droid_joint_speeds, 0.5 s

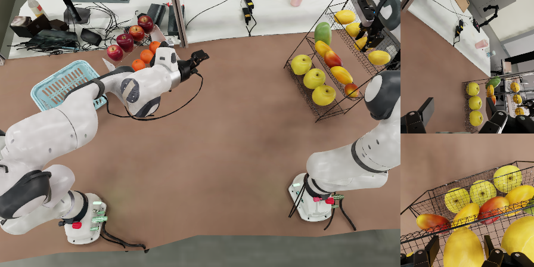R joints -14 3 -10 -98 0 99 -109, 523 -761 391, -4 -1 -100, 100 -8 -4, 66. L joints -133 14 80 -123 2 186 -86, 438 -64 456, 63 -61 -48, 7 -57 82, 78. Camera -160 -21 1158, 40 -2 -92, -9 -100 -2

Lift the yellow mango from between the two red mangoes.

[0.00, 0.01, 0.00, 0.03, 0.00, -0.02, 0.00, 0.27, 0.00, 0.00, 0.00, 0.00, 0.00, 0.00, 0.00, 0.13]
